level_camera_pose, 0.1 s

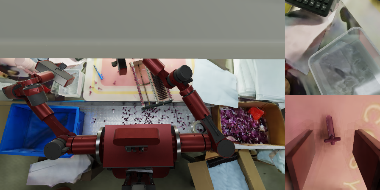R -147 862 432, -17 99 -3, -22 0 98, 36. L -440 757 375, 1 81 58, 81 34 -49, 92. Base. Camera 1036, 0 96 28, 100 0 0
R463715358483599497478500598036 L390689344501581558581534451092 B500500500

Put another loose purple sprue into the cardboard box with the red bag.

R463717358483599497478499598036 L390689344501581558580534451092
